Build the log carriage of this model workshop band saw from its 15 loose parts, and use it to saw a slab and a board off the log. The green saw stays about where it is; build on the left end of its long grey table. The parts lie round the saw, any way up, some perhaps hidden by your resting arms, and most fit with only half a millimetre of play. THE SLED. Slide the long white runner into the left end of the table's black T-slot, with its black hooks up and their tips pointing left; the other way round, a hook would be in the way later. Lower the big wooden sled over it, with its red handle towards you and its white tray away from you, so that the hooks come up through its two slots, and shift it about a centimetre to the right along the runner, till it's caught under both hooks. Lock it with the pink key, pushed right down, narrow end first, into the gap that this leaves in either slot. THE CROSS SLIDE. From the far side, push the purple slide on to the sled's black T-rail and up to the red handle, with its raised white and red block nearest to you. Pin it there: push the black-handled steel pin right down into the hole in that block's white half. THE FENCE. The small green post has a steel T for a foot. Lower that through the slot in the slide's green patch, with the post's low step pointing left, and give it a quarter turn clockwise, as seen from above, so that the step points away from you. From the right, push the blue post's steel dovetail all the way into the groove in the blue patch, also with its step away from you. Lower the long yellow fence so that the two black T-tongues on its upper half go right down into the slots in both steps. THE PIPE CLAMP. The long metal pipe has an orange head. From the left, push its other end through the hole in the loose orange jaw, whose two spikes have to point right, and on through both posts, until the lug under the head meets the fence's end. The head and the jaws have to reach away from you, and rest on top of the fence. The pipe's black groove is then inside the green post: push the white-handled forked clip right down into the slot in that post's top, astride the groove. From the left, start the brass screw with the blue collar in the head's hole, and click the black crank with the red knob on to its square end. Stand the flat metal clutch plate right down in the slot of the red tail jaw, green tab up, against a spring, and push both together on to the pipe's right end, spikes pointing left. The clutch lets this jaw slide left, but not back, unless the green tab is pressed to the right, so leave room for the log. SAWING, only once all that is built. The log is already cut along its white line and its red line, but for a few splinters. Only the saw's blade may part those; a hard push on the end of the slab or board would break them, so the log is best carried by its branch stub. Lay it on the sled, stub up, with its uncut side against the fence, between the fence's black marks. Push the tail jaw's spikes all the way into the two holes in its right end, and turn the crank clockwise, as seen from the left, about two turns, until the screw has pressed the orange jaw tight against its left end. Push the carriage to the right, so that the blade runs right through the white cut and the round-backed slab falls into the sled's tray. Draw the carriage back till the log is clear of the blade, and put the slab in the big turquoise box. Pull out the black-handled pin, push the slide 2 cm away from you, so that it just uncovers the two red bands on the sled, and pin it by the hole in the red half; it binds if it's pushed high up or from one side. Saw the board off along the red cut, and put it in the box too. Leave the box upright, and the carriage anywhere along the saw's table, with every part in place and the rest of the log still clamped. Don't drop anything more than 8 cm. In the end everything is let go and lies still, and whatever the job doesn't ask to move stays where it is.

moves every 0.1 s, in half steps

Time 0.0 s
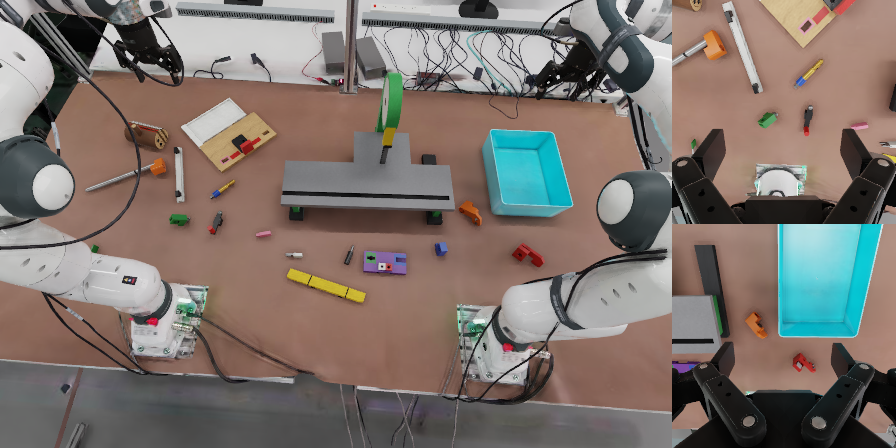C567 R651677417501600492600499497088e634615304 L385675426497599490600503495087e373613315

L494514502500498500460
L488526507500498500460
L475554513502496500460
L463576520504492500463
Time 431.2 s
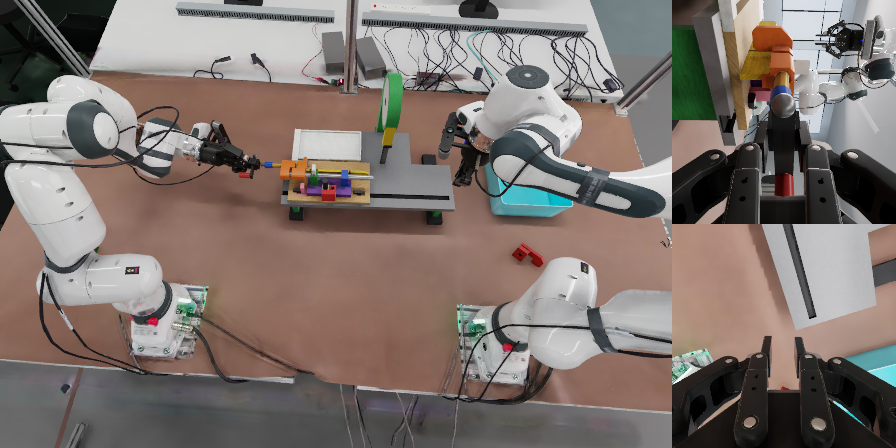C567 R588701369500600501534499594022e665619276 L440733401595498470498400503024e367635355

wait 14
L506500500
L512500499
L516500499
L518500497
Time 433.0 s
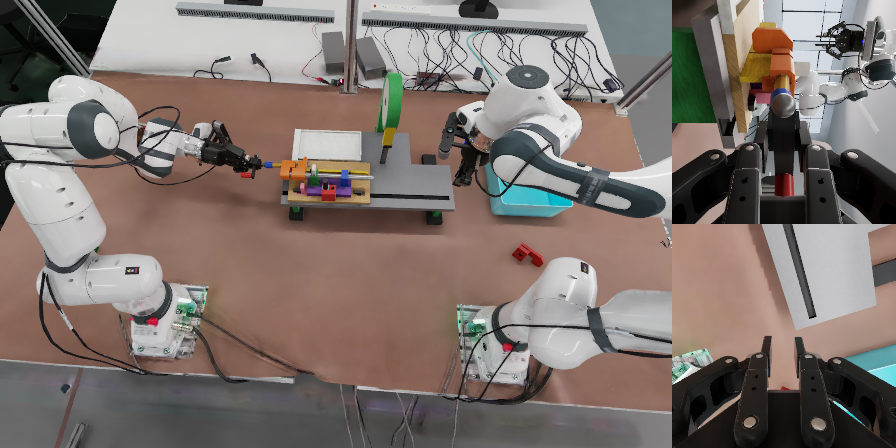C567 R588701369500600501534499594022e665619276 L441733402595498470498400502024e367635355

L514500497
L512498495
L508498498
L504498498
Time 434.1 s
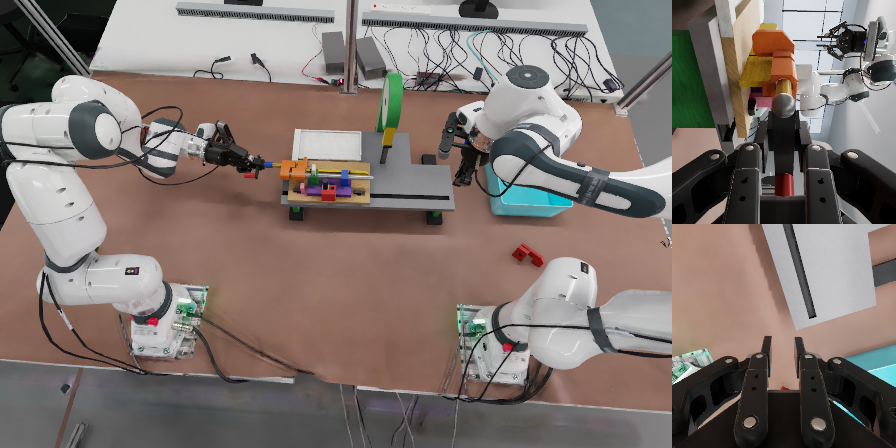C567 R588701369500600501534499594022e665619276 L444733402595498470498400502024e368635355

L516496497
L512496497
L508498498
L508498498
L508498498
L508498498
L508498498
L508498498
L508498498
L508498498
L508498498
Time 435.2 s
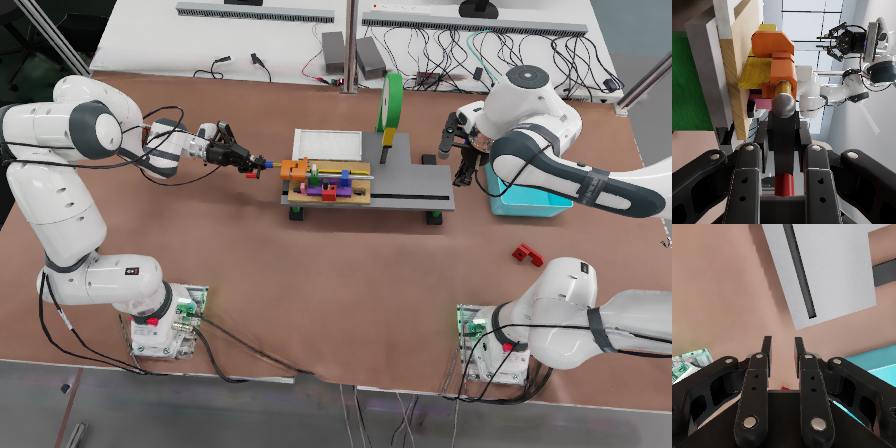C567 R588701369500600501534499594022e665619276 L445733402595498470498400502024e369635355

L506498498
L504498498
hold
hold
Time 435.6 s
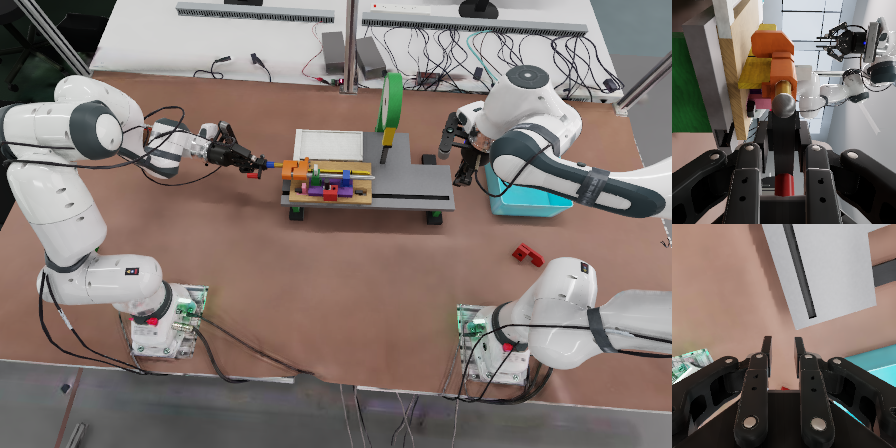C567 R588701369500600501534499594022e665619276 L446733401595498470498400502024e369635355

hold
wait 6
L498498500500500500514
L500496500500500500512
L500496500500500500512
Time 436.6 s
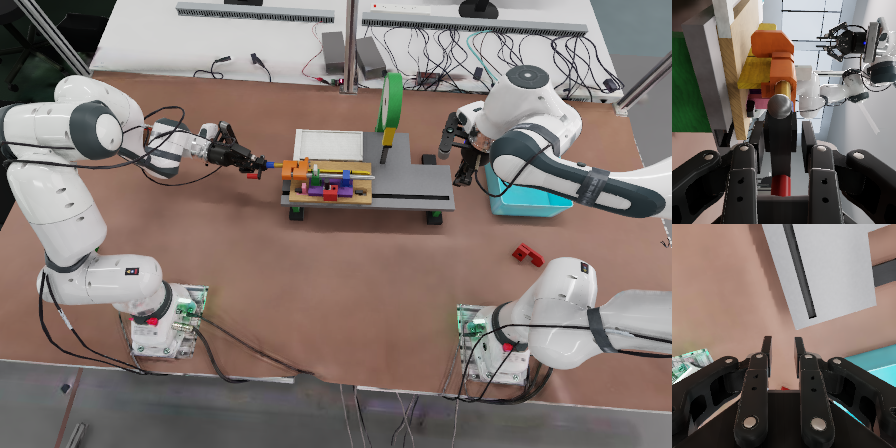C567 R588701369500600501534499594022e665619276 L447733401595497470498400503034e369635355

L498496502500500500506
L486498507
L477500511
L465500516
L457500518
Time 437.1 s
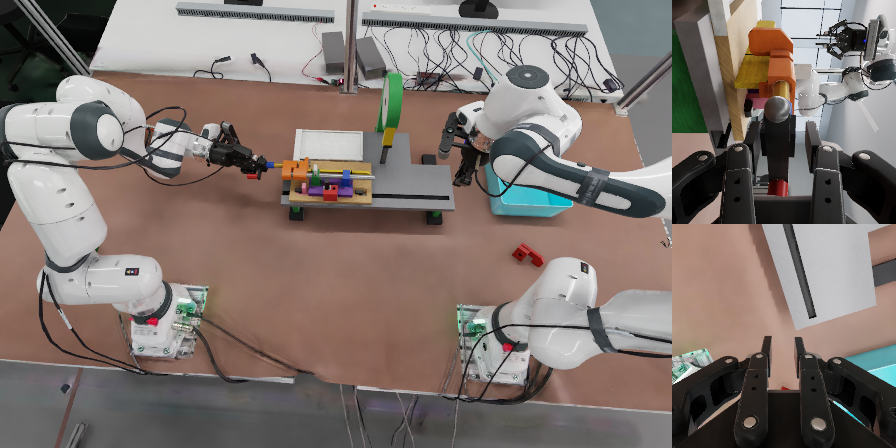C567 R588701369500600501534499594022e665619276 L448732401595497469498400503036e369635355

L455500518
L453500516
L455498514
L457498512
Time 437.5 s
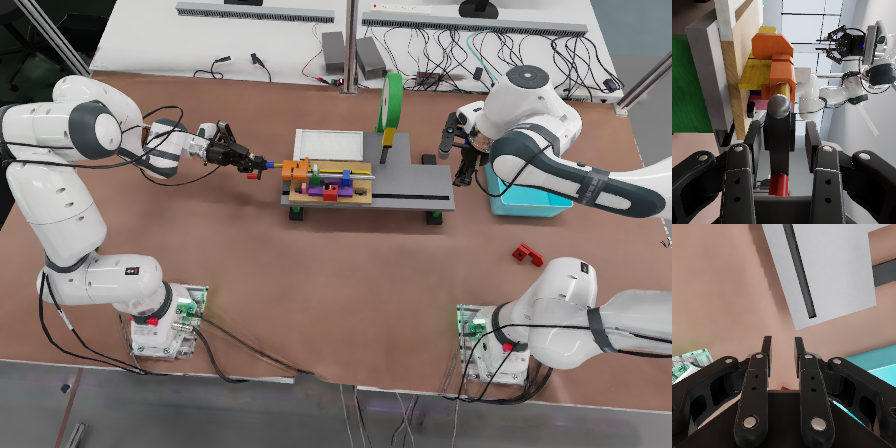C567 R588701369500600501534499594022e665619276 L445733402596497471498400503036e368635355

L456498510
L454498510
L458500508
L462500508
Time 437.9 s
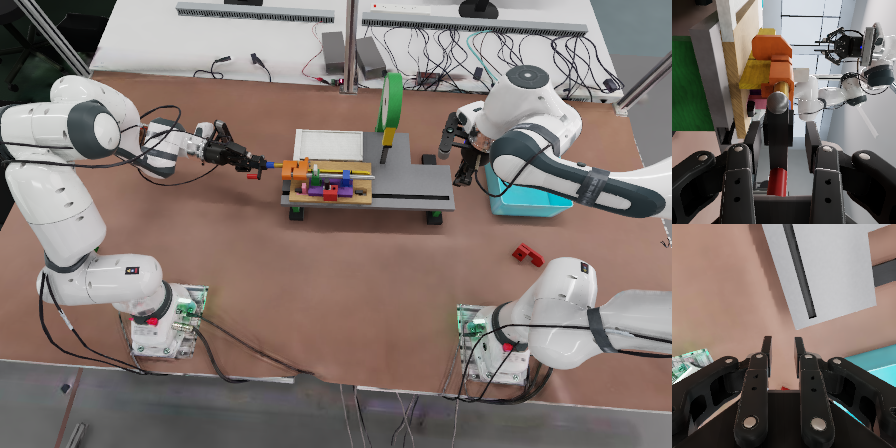C567 R588701369500600501534499594022e665619276 L443732403596497472498400503036e367635355

L466500506
L470500503
L470500503
L470500503
L470500503
L470500503
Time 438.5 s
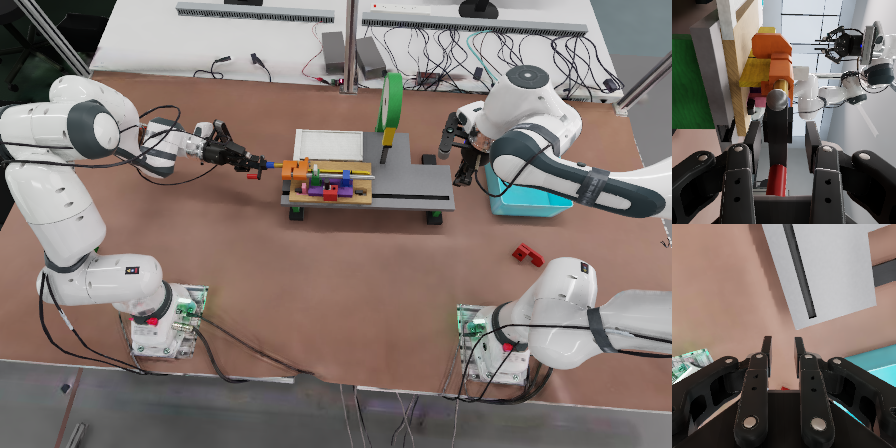C567 R588701369500600501534499594022e665619276 L442732403596497471498400503036e367635355

L472500507
L480502507
L492504504
L500506500
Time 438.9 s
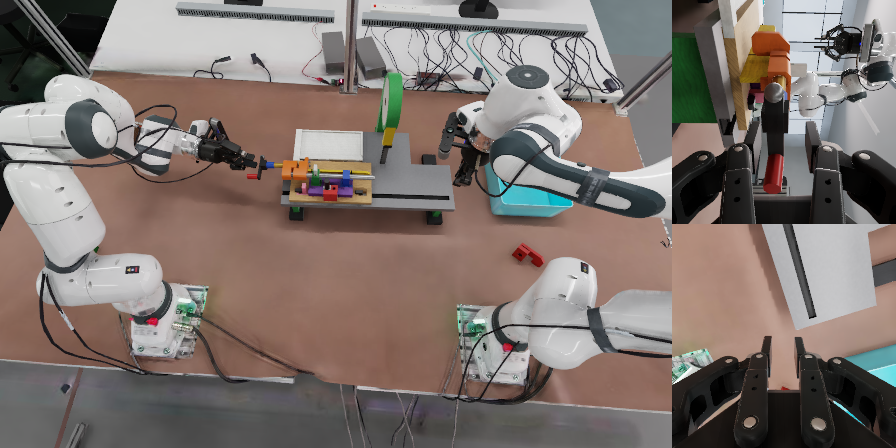C567 R588701369500600501534499594022e665619276 L439732404596498470499400502036e366635355

L502506500
L502506500
L502506500
L502506500
L502506500
L502506500
L502506502
L502504502
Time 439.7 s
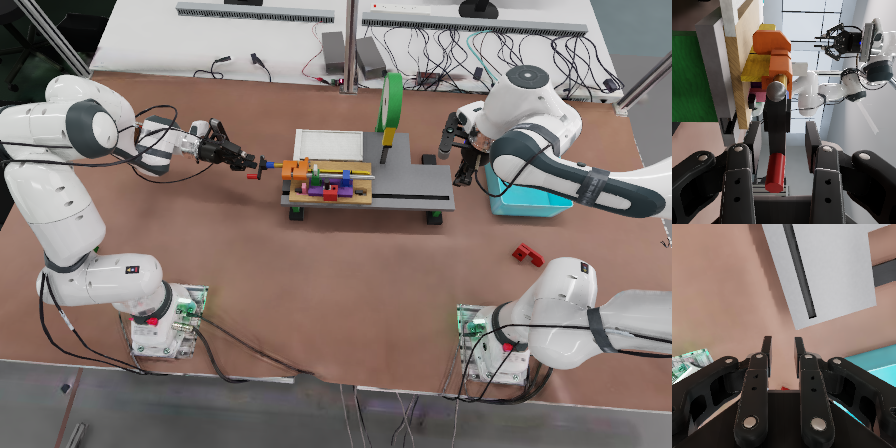C567 R588701369500600501534499594022e665619276 L439732404595498470498400503036e366636356

hold
hold
hold
hold
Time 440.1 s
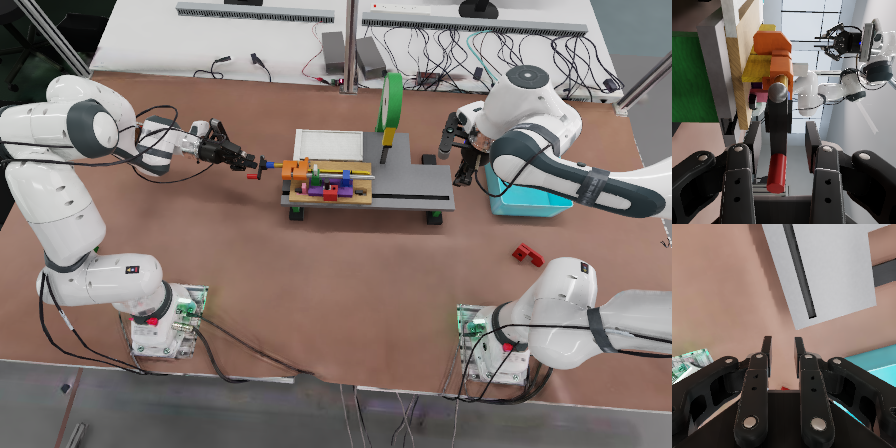C567 R588701369500600501534499594022e665619276 L439732404595497470498400503036e366636356

R512508497498502498536 L488500503
R524516495496504496536 L472502507
R548534490494508494535 L444504507500504508489
R565548485492512492523 L418508508499506516489
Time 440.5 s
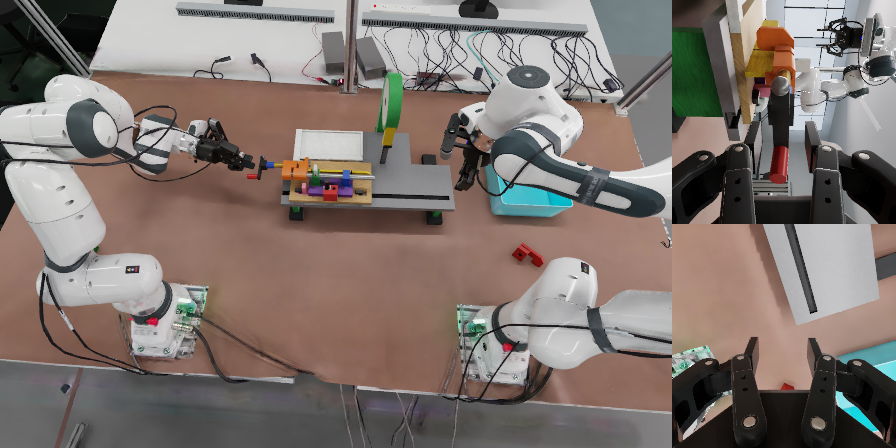C567 R591703368502600499536500593053e664619276 L435733404595500468501400502031e365636356

R591570477490518491511 L382514500498510530490
R609582469489520489500 L359516489498512538500
R622592462489522487500 L343518476498514546500
R628596456489524487500 L338514464499514550500
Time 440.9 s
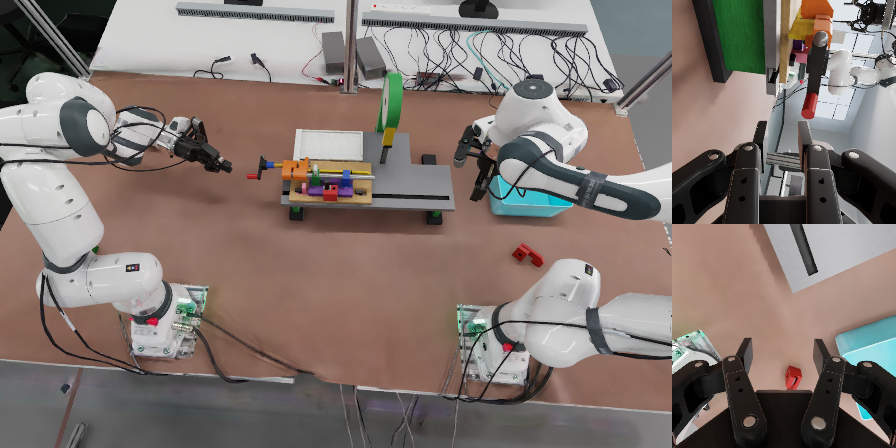C567 R608714366509599492545503589058e665619273 L414739402590517459520402503025e361635354

R628596452489526487500 L340512454501514552500
R626596452489526487500 L343514448501514554500
R622596452491524486500 L347518444503514556500
R618598456491524486500 L349522441503514556500
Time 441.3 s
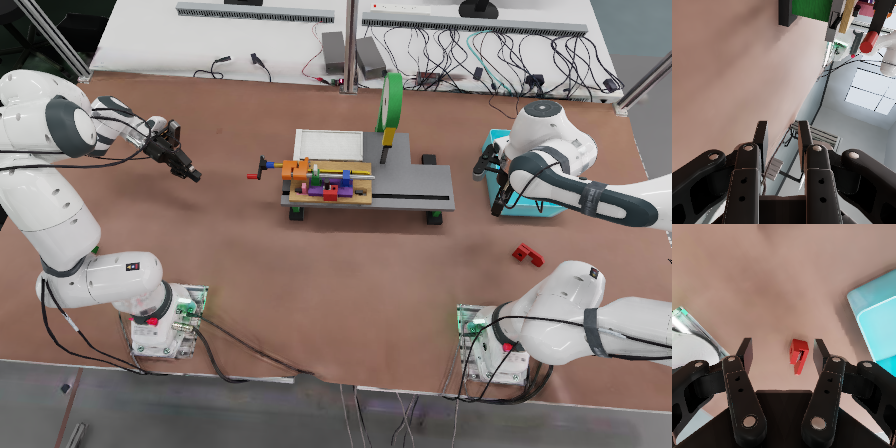C567 R629728360517597483557505582058e665620270 L387744394577540450546411501025e359631349

R610600460493524486500 L351524439503512556500
R604602465495522484500 L351524435503512554500
R594602467495520484500 L350526431503512554500
R586600468495518484500 L352526429503510554500
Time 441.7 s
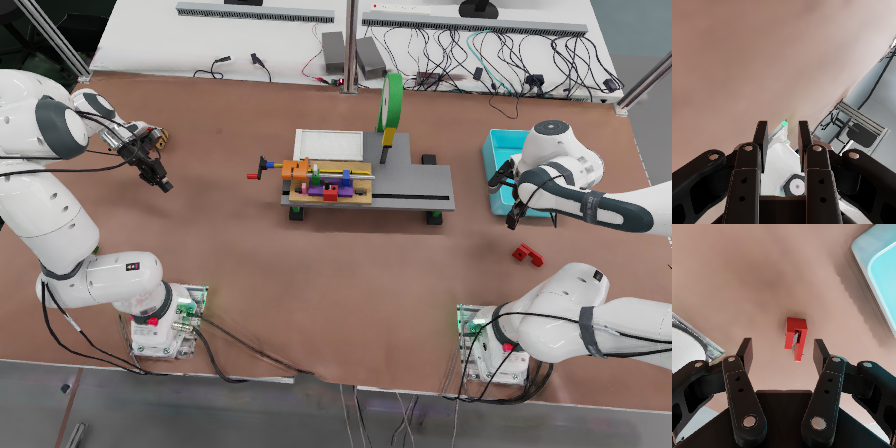C567 R646741354522595476567503575058e663619270 L362749386556559442570429495025e358628345

R573594470495516484500 L354526429501510554500
R563588473495516486500 L356524429501510552500
R549580476497512486500 L356524429501510552500
R541576478497510488500 L356526429501510552500
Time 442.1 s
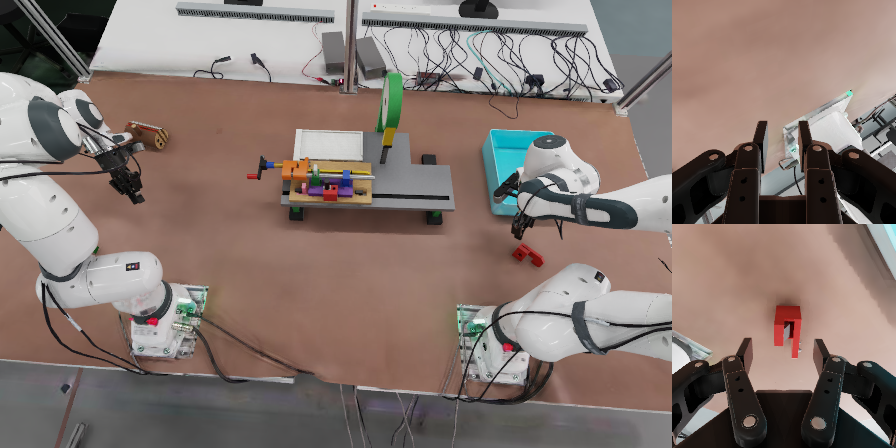C567 R656752351526592471573501569058e657616277 L336755377532570436587451491025e357626342

R527566481500506492500 L360528427499510550500
R517560481 L366530427499510550500
R509548486 L380532428498508546500
R501538486 L392536429498508542500
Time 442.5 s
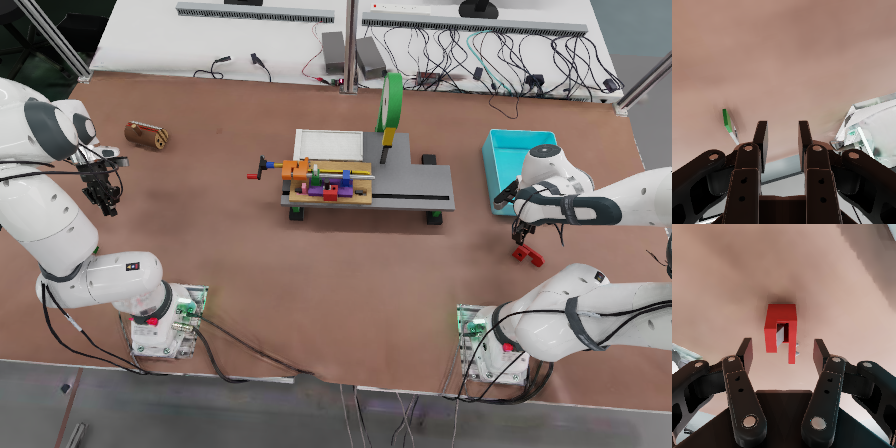C567 R660759349528591469574500567058e651614284 L313759367508573432596476486025e356626341

R496528490 L411540432498506538500
R492520492 L423544434498506534500
R490516495 L443548439497504528500
R490514495 L457550442497504524500
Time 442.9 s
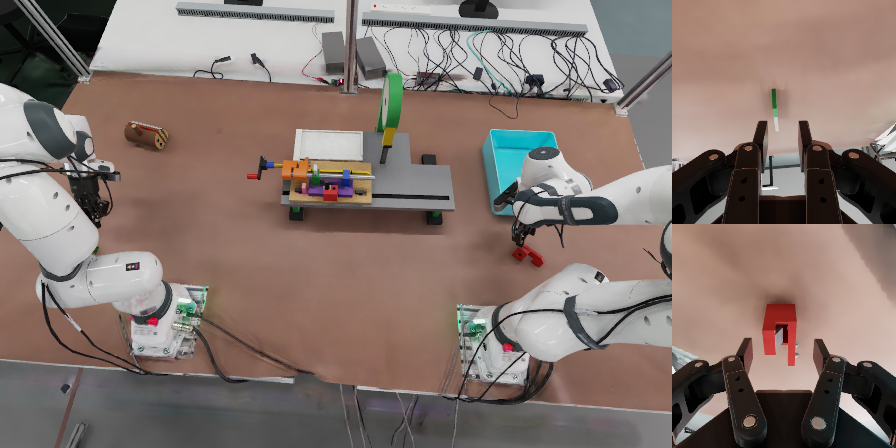C567 R661760348529591469574500567058e650614286 L299764359492571430598494483025e354626342

R488514495 L477548449499502516500
R488514495 L490546454500502508500
R488514495 L500536464
R488514495 L502528470
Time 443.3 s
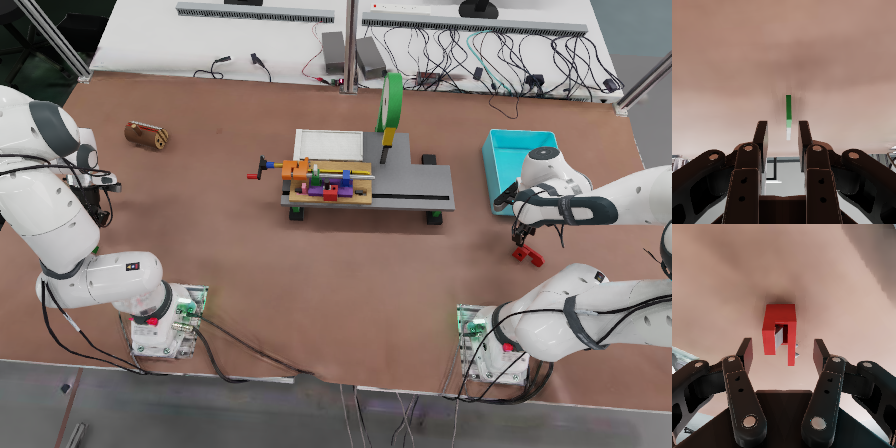C567 R661760348529591469574499567058e650614286 L296770353488570429598498482025e354628344

R488514495 L505518478
R490512495 L507510484
R492506496 L507508488
R494502498 L507506488
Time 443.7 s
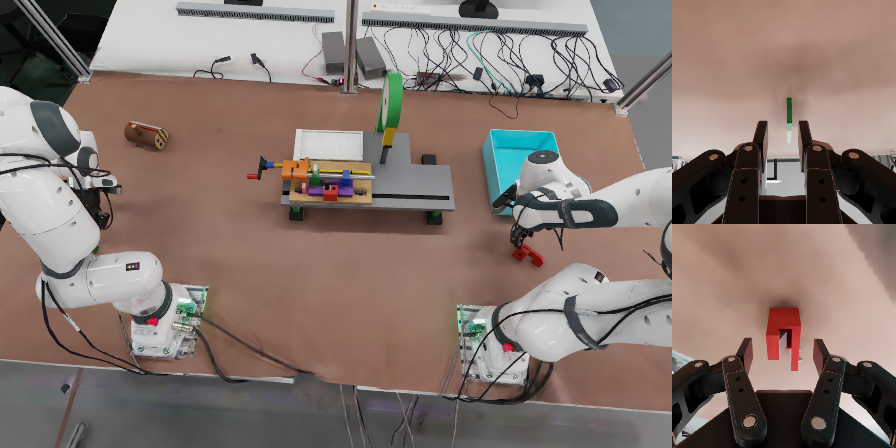C567 R660762347528591470574499567058e650614286 L296771352488569429598498482025e353629345

R494500502 L507506488
R494498502 L507506488
R496498502 L507506488
R496498502 L507506488
R496498502 L507504488
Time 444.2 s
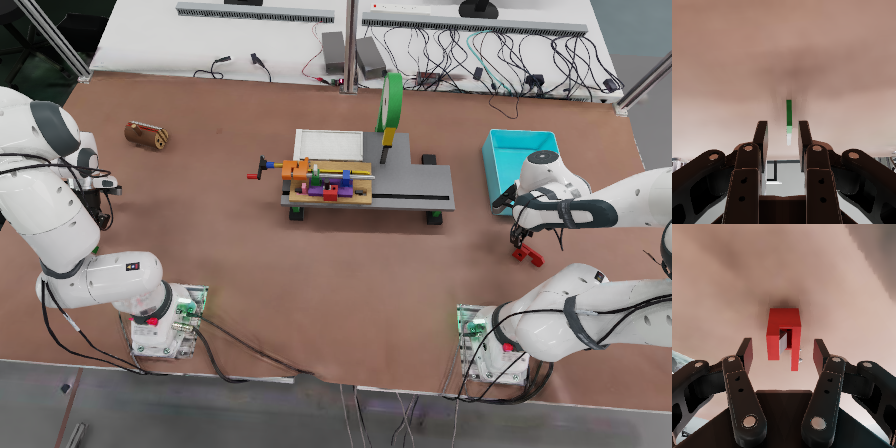C567 R660762347528591470574499567058e650614286 L296772352488570430598499482025e353629345

R496498502 L508500492
R496498502 L506496498
R496498502 L506494502
R496498502 L504492504
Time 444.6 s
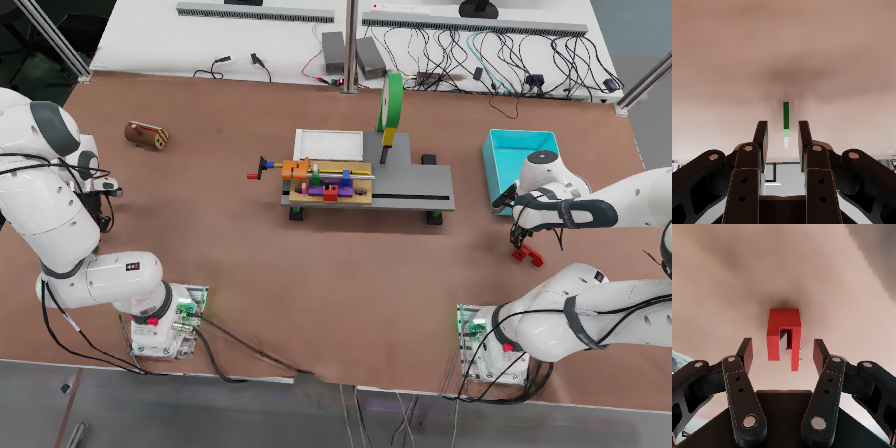C567 R660762347528591470574499567058e650614286 L296773351488570430598498482025e353629345

L504492504
L504492504
L504492504
L504492502
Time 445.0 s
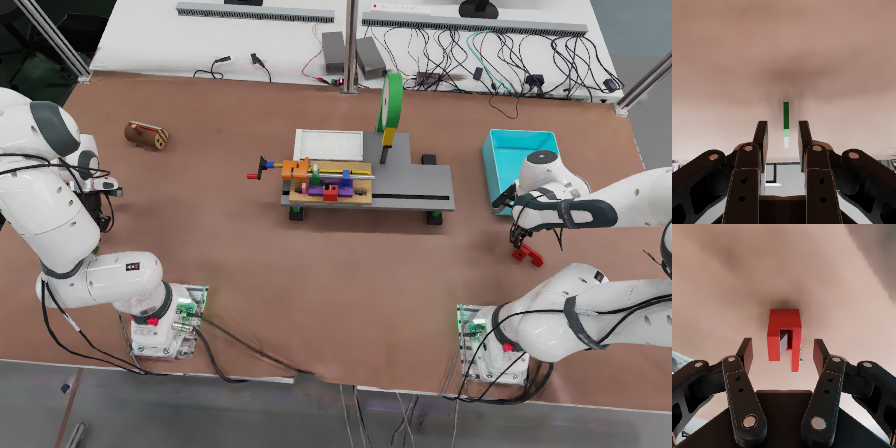C567 R660762348528591470574499567058e650614286 L297773351488570430598499482025e353628345

L504492500
L502494498
L502496498
hold
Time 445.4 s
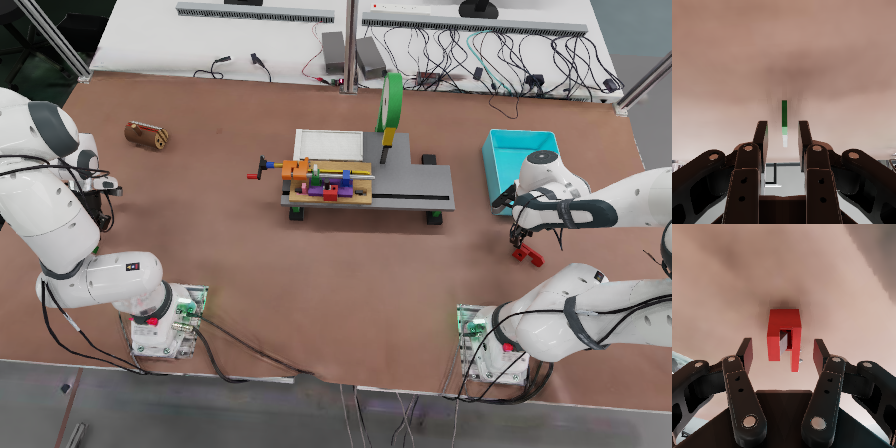C567 R660762348528591470574499567058e650614286 L297772351488571430598499482025e354628344

hold
hold
hold
hold
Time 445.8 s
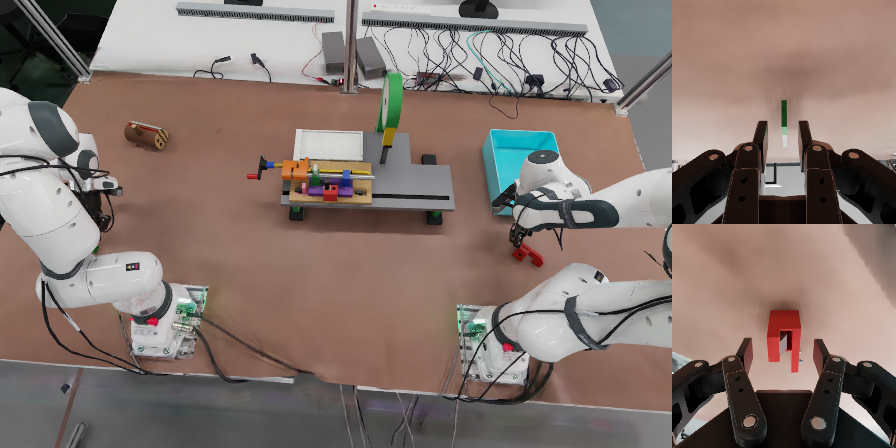C567 R659762348528592471574499567058e651614286 L297772351488571430598499482025e354628344

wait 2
R502504496 L500500496
R504506494 L500502494498498500500
R504510494 L498506492
R504514492 L498508490
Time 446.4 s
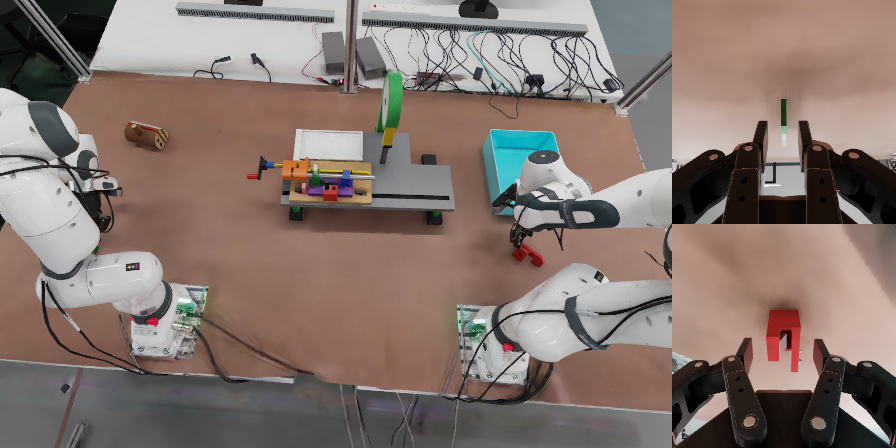C567 R660762348527592471574499567058e651614285 L297772350488571430598499482025e354628344

R504516492 L498510490
R504520494 L498512490
R506526492 L495518488
R510534492 L493522488
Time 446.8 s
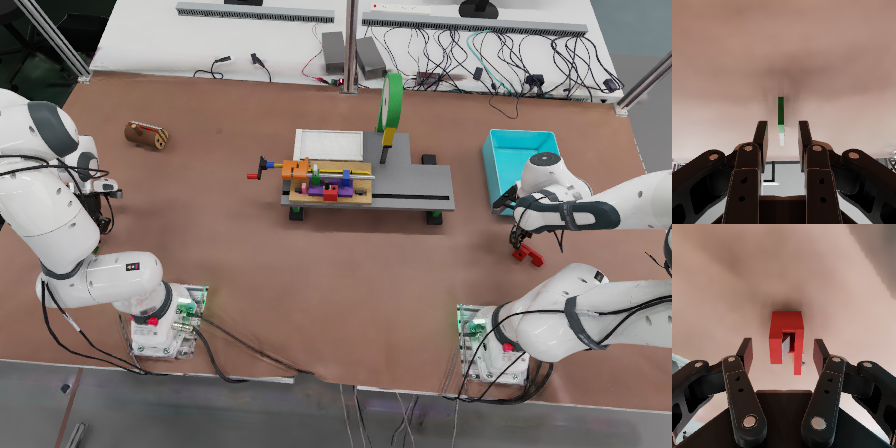C567 R659763347526592471575500567058e651614286 L297773349489570430598498482025e354628344

R515540489 L491526486
R519544487498496494500 L491530484
R521538489496494494500 L491526488
R522534491496494494500 L490526491
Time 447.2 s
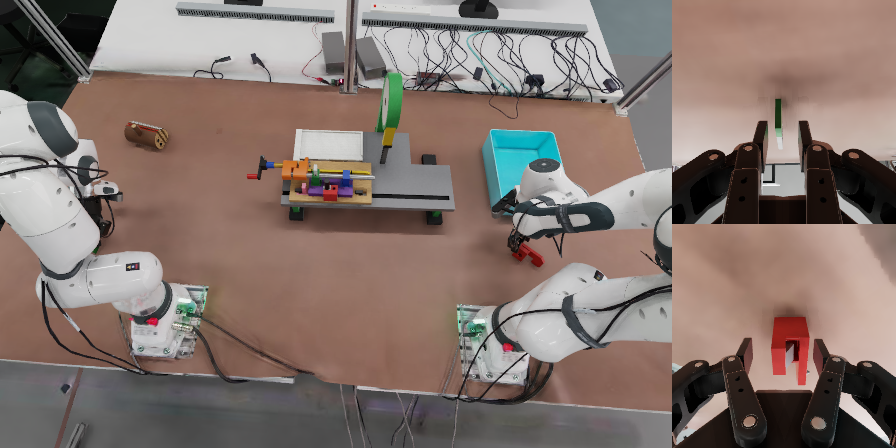C567 R660768345525593472575500566058e648614289 L298774347488570430598499482025e353628344

R522532491496494494500 L490526493
R520530493496496494500 L488526493
R520530491496496496500 L488526493
R520530491496496496500 L488526493
